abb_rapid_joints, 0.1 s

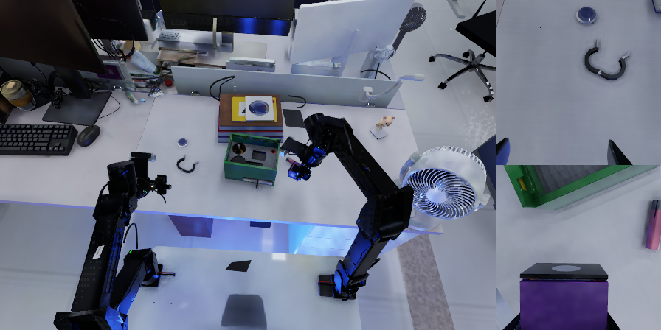R joints 18 100 90 -69 -10 -41, 336 -162 141, 7 20 -98, 87 -50 -4, 47. L joints 10 46 39 -37 6 8, 263 322 158, 70 0 -72, -1 -100 -1, 63. Camera -137 9 932, 52 1 -85, 5 -100 2
T_ROB_R: MoveAbsJ [17.7,100.4,90.0,-69.2,-10.0,-40.9], vmax, fine, tool0;
T_ROB_R: g_MoveTo 46.7;
T_ROB_L: MoveAbsJ [9.8,45.7,39.4,-36.8,6.2,7.8], vmax, fine, tool0;
T_ROB_L: g_MoveTo 62.6;

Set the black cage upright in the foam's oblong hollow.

T_ROB_R: MoveAbsJ [20.8,105.4,100.3,-73.2,-6.0,-26.6], vmax, fine, tool0;
T_ROB_R: g_MoveTo 35.9;
T_ROB_L: g_MoveTo 63.1;
